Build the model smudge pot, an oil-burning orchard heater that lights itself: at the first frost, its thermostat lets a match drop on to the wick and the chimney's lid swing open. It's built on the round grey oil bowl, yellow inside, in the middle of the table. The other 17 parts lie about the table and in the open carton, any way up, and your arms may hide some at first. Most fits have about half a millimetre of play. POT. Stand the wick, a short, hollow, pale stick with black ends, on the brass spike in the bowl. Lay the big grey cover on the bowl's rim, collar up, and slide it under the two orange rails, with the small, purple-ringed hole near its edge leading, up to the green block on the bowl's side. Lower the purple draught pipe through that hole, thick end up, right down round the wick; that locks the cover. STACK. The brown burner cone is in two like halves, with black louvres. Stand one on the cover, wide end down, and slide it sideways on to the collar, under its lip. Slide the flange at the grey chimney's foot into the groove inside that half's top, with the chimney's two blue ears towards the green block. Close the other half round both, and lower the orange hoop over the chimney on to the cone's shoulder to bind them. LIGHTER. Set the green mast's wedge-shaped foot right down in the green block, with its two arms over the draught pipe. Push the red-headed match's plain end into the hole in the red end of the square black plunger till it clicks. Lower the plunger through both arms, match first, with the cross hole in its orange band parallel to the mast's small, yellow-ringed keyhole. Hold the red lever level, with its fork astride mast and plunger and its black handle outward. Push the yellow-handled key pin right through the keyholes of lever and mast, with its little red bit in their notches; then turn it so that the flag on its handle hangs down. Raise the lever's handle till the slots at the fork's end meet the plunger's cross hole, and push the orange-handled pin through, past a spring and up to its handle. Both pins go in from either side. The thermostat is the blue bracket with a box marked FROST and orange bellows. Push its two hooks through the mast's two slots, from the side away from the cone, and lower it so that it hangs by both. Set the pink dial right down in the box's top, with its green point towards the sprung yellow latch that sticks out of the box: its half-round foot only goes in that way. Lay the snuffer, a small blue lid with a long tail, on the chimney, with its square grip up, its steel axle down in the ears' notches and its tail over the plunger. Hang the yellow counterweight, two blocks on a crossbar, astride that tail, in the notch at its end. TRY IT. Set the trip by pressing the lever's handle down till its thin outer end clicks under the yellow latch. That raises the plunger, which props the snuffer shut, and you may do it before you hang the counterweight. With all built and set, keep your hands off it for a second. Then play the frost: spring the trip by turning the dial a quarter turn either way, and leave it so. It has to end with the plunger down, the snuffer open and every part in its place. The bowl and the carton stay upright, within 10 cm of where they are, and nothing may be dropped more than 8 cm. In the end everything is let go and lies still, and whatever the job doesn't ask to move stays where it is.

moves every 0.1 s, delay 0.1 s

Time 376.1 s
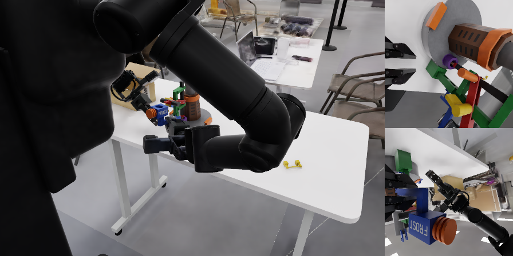C532 R478629466460504592510401508014e534575357 L468650496563565457484457411020e377552499

R486509498505492494490
R492506503505494495490
R495505506504495496490
R496504507503495496490
R500502507502497498490
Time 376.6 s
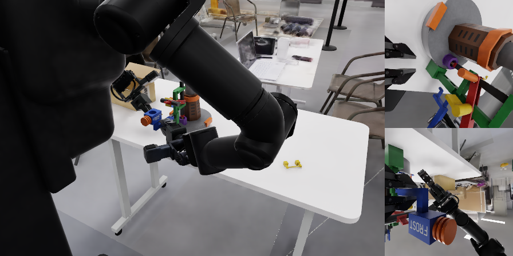C532 R473632467450500586500400500014e533577362 L468650496563565457484457411020e377552499

R503501507
R504501506
R503500506501500500490
R502500504
R501501502
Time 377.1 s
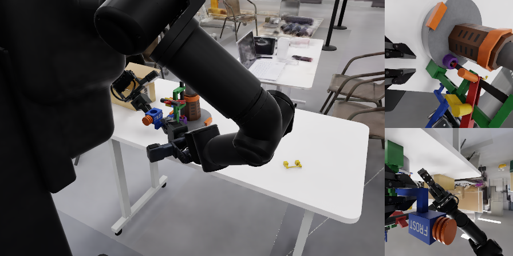C532 R474632470449499586500400499014e533577364 L468650496563565457484457411020e377552499

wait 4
R501501498499500500490
R501503497
R501503497
R501502498
R501502498
R501502498
R501502498
R501502498
R500501498
R500501499
hold
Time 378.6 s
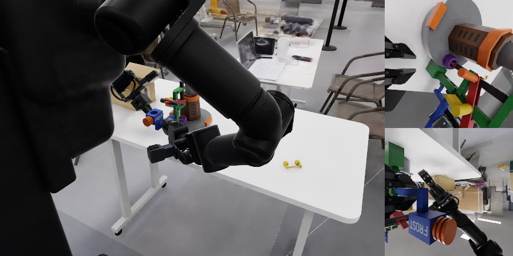C532 R474633469449500586500400500014e533577365 L468650496563565457484457411020e377552499

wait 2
R501500502499499500490
R502500503
R503500505
R503500505
R502499506
R503498507
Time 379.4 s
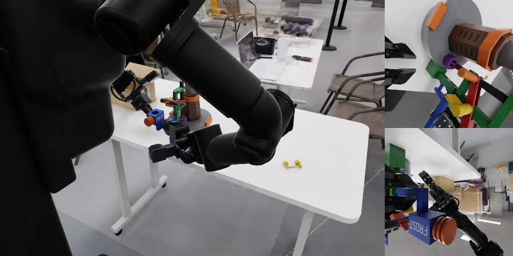C532 R475633470448501586500400501014e533577365 L468650496563565457484457411020e377552499

R502498506
R501498504
R501499502
R501499502
R500498502
R500498502
R500499502
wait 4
R501499502
R502499504
R503499505
